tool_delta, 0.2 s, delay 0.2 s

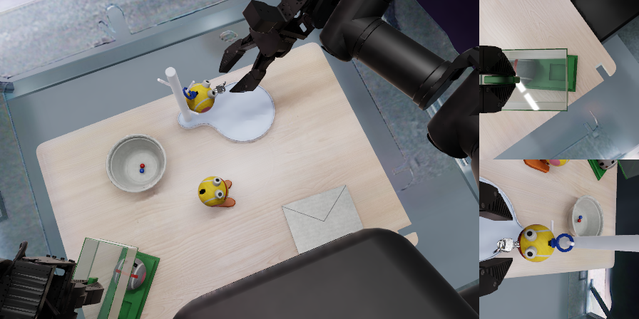R -22 770 391, -61 73 -30, -45 0 90, 51. L -278 709 -66, -1 100 1, -98 -1 22, 10. Camera 904, 0 97 25, 100 0 0

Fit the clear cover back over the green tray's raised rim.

R498502457499500500500 L515479530501500508490
